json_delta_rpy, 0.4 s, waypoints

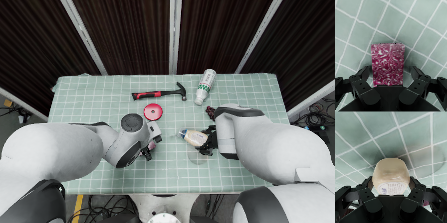R 440 -171 31, 21 54 -82, -93 37 1, 72. L 399 93 12, -1 0 -100, -86 -51 0, 85. Camera 192 -24 895, 41 1 -91, 3 -100 0

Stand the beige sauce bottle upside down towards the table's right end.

{"right": {"position": {"x": 4.4, "y": 0.5, "z": -9.5}, "rotation": {"roll": -0.3, "pitch": -0.1, "yaw": 0.5}, "grip": 0.53}, "left": {"position": {"x": 8.1, "y": -4.8, "z": -10.7}, "rotation": {"roll": -0.5, "pitch": -0.3, "yaw": 0.4}}}
